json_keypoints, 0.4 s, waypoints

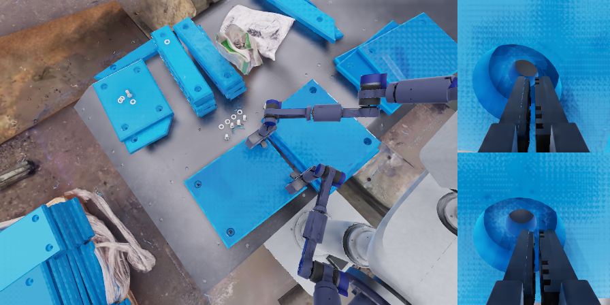R 491 -48 44, 7 6 -100, 10 99 7, 3. L 197 -30 51, -2 12 -99, -11 -99 -12, 3. Camera 326 287 1196, 18 -16 -97, -67 -74 -1
{"right": {"points": [482.5, -55.6, 163.0, 489.7, -59.1, 42.7, 492.0, -36.6, 44.4]}, "left": {"points": [199.8, -44.8, 169.9, 196.3, -41.5, 49.5, 198.7, -19.2, 52.2]}}

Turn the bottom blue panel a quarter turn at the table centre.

{"right": {"points": [491.9, -59.3, 163.8, 502.6, -60.8, 43.7, 504.0, -36.9, 45.9]}, "left": {"points": [210.3, -60.3, 170.3, 206.6, -59.6, 49.7, 208.5, -34.8, 52.4]}}
